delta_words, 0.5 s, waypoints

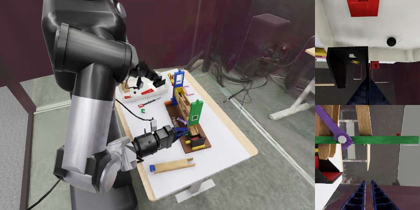R 125 662 480, 86 9 50, 7 -100 6, 12. L 9 735 948, 59 71 39, -56 0 83, 3. Camera 821, 0 72 69, 100 0 0

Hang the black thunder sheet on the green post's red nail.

R right 0 close 1 L left 8 up 73 near 136 tipnear 30 ccw 10 close 3
